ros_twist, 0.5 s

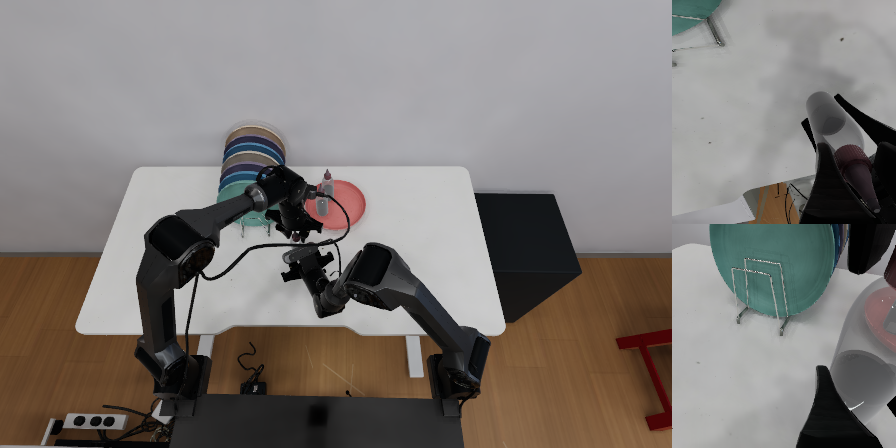R 317 62 104, 82 40 -41, 44 -90 1, 37. L 323 61 188, 0 1 -100, -28 -96 -1, 34. Camera -152 -47 1011, 53 1 -85, 0 -100 -1

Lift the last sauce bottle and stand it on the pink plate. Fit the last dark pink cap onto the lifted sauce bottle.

right_twist: {linear: {x: -0.002, y: 0.000, z: -0.001}, angular: {x: -0.01, y: 0.00, z: 0.00}}
right_gripper: {position: 0.000}
left_twist: {linear: {x: -0.001, y: -0.001, z: 0.000}, angular: {x: 0.01, y: 0.00, z: 1.34}}
left_gripper: {position: 0.034}
